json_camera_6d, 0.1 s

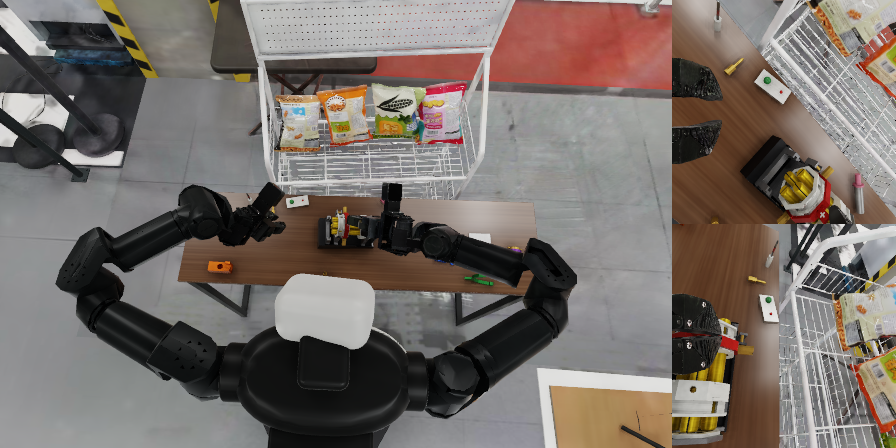R 44 -18 1242, -49 -18 85, 87 0 50, 0. L -171 -9 1219, 26 -5 97, 71 69 -15, 20. Camera 1327, -1 -35 -94
{"right": {"position": [0.044, -0.018, 1.242], "rotation": [0.092, -0.983, -0.158, 0.868, 0.001, 0.496], "gripper": 0.000}, "left": {"position": [-0.171, -0.009, 1.219], "rotation": [0.660, -0.720, -0.213, 0.706, 0.692, -0.150], "gripper": 0.020}}

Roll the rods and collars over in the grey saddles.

{"right": {"position": [0.044, -0.008, 1.240], "rotation": [0.088, -0.984, -0.152, 0.869, 0.002, 0.495], "gripper": 0.000}, "left": {"position": [-0.171, -0.009, 1.219], "rotation": [0.660, -0.720, -0.213, 0.706, 0.692, -0.150], "gripper": 0.020}}
